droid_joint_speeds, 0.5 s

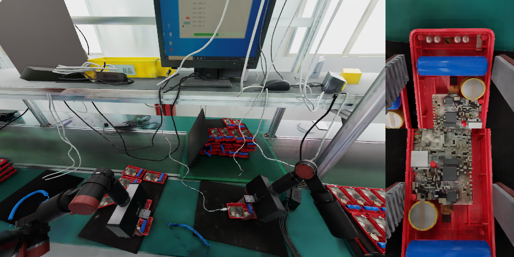R joints 129 -65 -107 -93 66 109 -57, 384 -218 22, 0 50 -86, 100 1 0, 60. L joints -120 -73 157 -130 -42 111 9, 330 199 35, -1 -17 -99, -99 11 -1, 61. Torso joints 441. Base. Camera 101 1 629, 84 0 -55, 0 -100 0

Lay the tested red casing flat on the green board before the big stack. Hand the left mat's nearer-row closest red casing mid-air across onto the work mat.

[0.35, -0.10, 0.00, 0.22, 0.01, 0.19, 0.08, 0.32, 0.16, -0.14, -0.16, -0.02, 0.12, 0.20, 0.11, 0.37, 0.000, 0.000, 0.000, -0.002]
